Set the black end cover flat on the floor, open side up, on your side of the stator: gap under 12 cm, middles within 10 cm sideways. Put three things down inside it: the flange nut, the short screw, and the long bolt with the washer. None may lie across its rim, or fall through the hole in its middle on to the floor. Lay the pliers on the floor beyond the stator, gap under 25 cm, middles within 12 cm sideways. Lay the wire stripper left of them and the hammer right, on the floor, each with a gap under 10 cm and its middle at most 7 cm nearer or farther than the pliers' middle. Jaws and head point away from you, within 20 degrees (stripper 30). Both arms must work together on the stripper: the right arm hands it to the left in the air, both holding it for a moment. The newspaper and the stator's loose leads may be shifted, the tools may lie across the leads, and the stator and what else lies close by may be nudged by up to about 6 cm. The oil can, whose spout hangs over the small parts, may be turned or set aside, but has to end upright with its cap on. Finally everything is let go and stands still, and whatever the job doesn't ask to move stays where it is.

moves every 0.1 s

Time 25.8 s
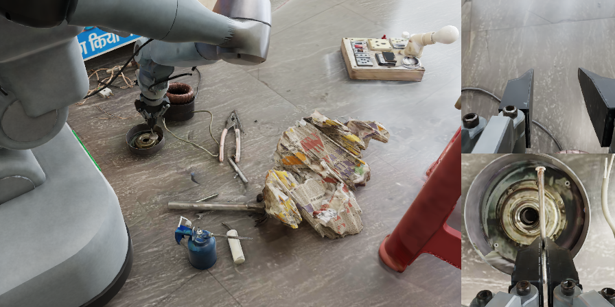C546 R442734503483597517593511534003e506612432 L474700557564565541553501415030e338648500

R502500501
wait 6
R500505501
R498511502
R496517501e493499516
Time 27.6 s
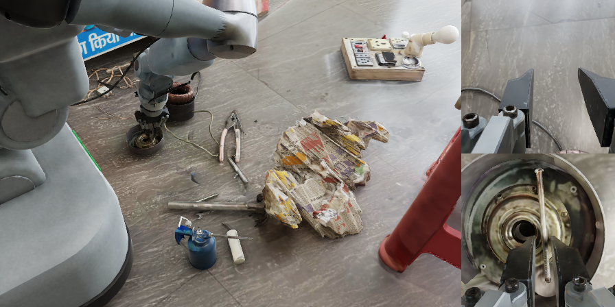C546 R440745504483597517594511534012e501614439 L474700557564565541553501415030e338648500

hold
hold
hold
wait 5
R500494499
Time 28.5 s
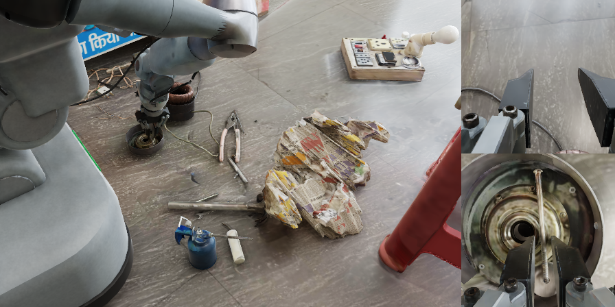C546 R441744504483597517593511534012e501613439 L474700557564565541553501415030e338648500

R500488499
R505474496500502499500
R509463493500504499500
R518460486501509499500
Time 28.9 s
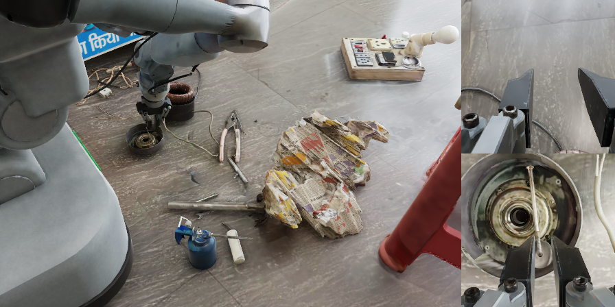C546 R445734502486597518595509529012e507608434 L474700557564565541553501415030e338648500

R526462480502515498500e527474470
R536471472502520498507e525478463
R541478469502522497507
R545493467500525498505
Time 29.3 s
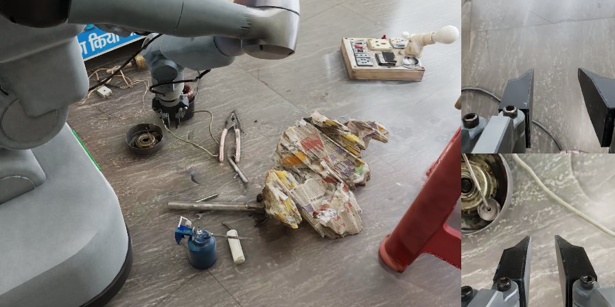C546 R462724491497597524600504498018e516601418 L474700557564565541553501415030e338648500

R543502471500525499500
R546514471499526499500
R547521471498527500500
R550525472497527500500
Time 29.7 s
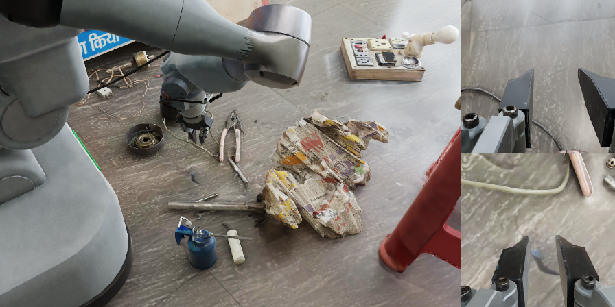C546 R478728481505597522594503465019e517603403 L474700557564565541553501415030e338648500

R552525472497527499500
R546522475498523499500e493514472
R539519478498519500500e493514475
R526513485499514500500
